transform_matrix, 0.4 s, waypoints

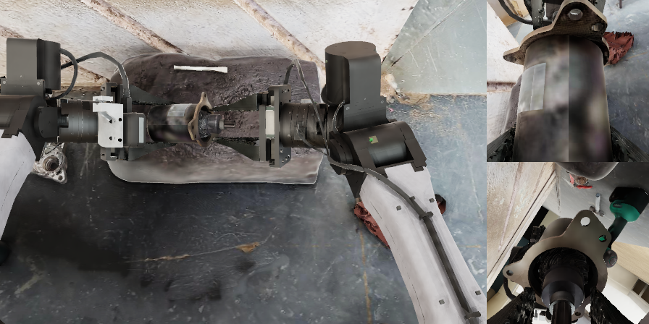R 305 -8 290, 16 94 -31, -85 -3 -52, 39. L 320 69 257, 14 -93 -33, -91 1 -41, 53. Camera 29 -18 871, 36 -3 -93, 0 -100 3
right matrix: 0.500 -0.852 0.157 0.305 -0.349 -0.032 0.937 -0.008 -0.793 -0.523 -0.313 0.290; gripper: 0.039
left matrix: -0.387 -0.911 0.139 0.320 -0.362 0.011 -0.932 0.069 0.848 -0.412 -0.334 0.257; gripper: 0.053

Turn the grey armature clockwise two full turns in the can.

right matrix: 0.970 -0.187 0.158 0.305 -0.207 -0.284 0.936 -0.008 -0.130 -0.941 -0.314 0.288
left matrix: -0.370 -0.920 0.129 0.319 -0.347 0.008 -0.938 0.069 0.862 -0.392 -0.322 0.258; gripper: 0.012
